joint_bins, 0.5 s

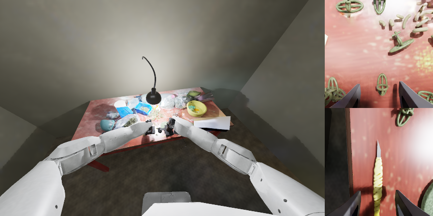R joints -41 -20 67 66 20 -25 65, 584 6 26, -5 24 -97, 98 19 0, 39. L joints 51 37 -86 -78 119 26 -52, 606 166 28, 25 3 -97, 10 -99 0, 43. Torso joints -204. Base. Camera 158 58 839, 70 -2 -72, -2 -100 1

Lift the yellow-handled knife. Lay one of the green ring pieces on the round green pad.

129 131 128 121 128 132 125 99 131 125 118 134 128 125 135 113 128 128 128 128
